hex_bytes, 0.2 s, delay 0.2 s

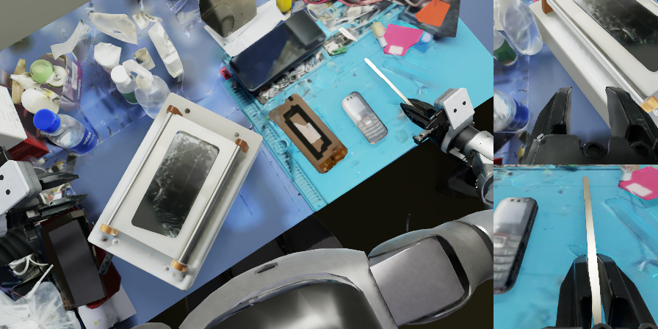R 291 710 245, -55 49 68, 78 1 62, 7. L -243 577 77, 69 64 34, 45 -1 -89, 25. Camera 724, 0 98 19, 100 0 0

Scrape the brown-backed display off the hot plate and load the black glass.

7FD7EF7FD8087FE802AD08047FF7FD800800800AE9
